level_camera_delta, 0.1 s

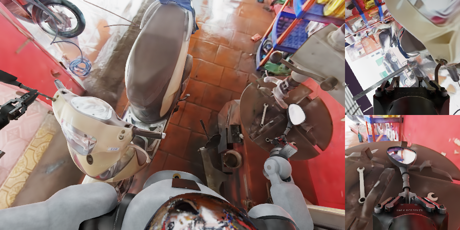R 610 909 225, 58 56 59, 74 -6 -67, 9. L -526 573 309, 44 25 86, -53 85 2, 37. Camera 962, 0 93 36, 100 0 0

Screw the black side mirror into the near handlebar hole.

R475487509504496489491 L537491505503507500501
